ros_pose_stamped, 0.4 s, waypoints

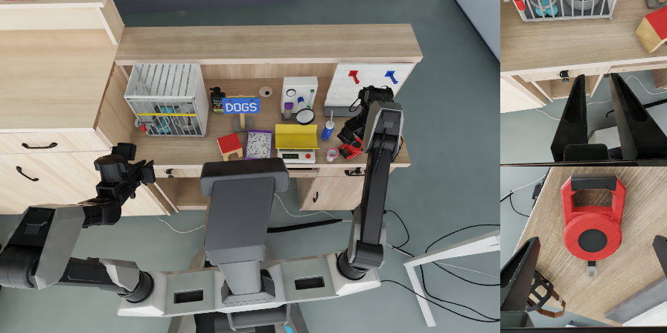R 431 -458 90, -3 1 -100, 89 46 -2, 90. L 315 266 265, 82 -18 -55, -19 -98 4, 19. Camera -109 -16 997, 46 -3 -89, -10 -100 -2
right_pose: {position: {x: 0.4309, y: -0.4576, z: 0.0897}, orientation: {x: -0.519, y: -0.854, z: 0.001, w: 0.015}}
right_gripper: {position: 0.0896}
left_pose: {position: {x: 0.3152, y: 0.2658, z: 0.2646}, orientation: {x: 0.876, y: -0.073, z: 0.472, w: 0.064}}
left_gripper: {position: 0.0194}

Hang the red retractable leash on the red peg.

right_pose: {position: {x: 0.4279, y: -0.4588, z: 0.0157}, orientation: {x: -0.520, y: -0.854, z: 0.003, w: 0.016}}
right_gripper: {position: 0.0902}
left_pose: {position: {x: 0.3152, y: 0.2657, z: 0.2645}, orientation: {x: 0.876, y: -0.073, z: 0.472, w: 0.064}}
left_gripper: {position: 0.0199}
